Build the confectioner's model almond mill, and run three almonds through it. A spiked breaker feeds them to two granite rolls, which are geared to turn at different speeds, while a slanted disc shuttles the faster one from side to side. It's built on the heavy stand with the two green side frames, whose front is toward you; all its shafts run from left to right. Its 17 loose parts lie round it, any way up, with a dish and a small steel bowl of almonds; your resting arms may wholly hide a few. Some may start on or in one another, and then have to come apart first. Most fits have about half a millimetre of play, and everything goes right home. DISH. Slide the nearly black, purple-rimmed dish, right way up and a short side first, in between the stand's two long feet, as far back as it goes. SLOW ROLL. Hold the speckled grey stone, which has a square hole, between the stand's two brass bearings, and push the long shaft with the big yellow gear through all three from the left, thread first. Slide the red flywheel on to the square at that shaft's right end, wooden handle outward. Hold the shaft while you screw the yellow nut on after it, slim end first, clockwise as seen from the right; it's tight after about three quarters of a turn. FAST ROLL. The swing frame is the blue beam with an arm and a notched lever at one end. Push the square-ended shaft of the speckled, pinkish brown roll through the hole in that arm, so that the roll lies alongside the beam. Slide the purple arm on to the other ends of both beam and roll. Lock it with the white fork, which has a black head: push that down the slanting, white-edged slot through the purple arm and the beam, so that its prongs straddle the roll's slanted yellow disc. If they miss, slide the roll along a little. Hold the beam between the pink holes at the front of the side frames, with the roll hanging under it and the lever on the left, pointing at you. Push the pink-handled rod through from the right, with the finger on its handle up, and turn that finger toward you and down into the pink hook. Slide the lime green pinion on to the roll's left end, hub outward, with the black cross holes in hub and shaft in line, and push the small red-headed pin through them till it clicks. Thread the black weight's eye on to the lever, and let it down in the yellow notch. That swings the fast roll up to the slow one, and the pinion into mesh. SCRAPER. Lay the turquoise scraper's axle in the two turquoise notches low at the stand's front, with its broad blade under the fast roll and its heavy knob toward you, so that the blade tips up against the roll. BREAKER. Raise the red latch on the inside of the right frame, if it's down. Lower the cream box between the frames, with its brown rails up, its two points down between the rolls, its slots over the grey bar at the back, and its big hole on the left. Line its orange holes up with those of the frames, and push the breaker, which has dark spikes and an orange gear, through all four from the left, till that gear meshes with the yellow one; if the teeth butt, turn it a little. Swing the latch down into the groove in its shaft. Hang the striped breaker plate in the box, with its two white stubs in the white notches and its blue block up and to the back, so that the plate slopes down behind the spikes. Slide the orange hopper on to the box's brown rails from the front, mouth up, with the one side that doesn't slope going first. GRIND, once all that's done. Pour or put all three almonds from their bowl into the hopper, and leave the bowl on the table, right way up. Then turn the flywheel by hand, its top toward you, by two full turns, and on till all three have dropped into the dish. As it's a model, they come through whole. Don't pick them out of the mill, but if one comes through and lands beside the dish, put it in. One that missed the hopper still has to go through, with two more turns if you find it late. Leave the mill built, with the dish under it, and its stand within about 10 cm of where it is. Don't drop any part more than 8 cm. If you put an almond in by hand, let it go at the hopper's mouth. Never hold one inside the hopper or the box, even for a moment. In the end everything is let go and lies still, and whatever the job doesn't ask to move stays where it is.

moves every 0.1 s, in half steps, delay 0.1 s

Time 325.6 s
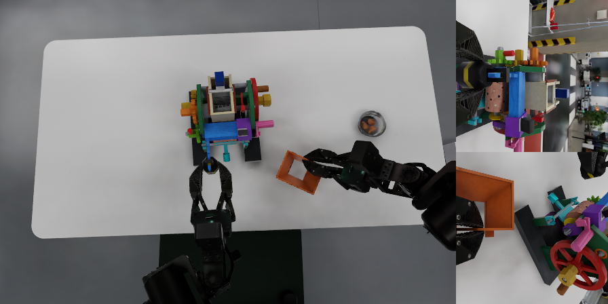C580 R544692280436571529543502590004e624606195 L484680277493532595600499508036e417660167

R502434502500496502498 L500508500510500501500
R503422506500496502498 L500508500512502501500
R504452504 L498508498506502503500
R500452504502494502498 L498510496
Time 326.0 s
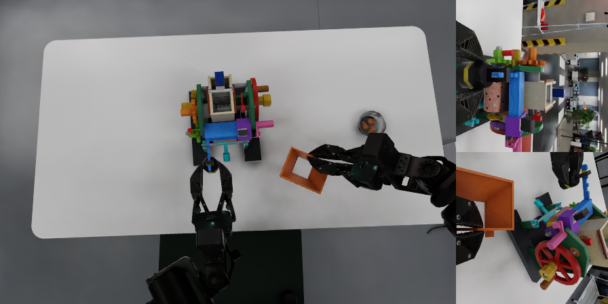C580 R544681281434570527541503591004e625600195 L484681277493526596600499507036e417659167

R492440497502490504498 L498508498
R493422505504490504498 L498510498
R498452504502494502498 L498508498
R492454503504492500498 L498508498
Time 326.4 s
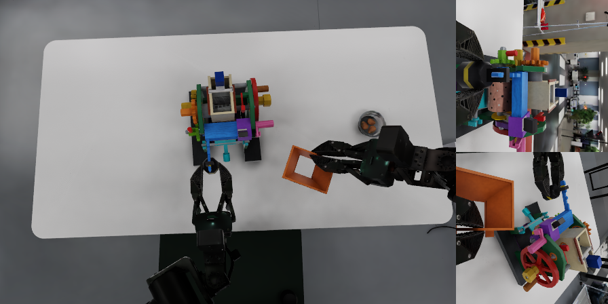C580 R542669280430568522534504594004e626595195 L484682277493526596600499507036e417659167

R480442496504486502498 L500510498
R476426502506484503498 L500510496
R486456503504492500498 L498506498
R474458503506492501498 L500506498
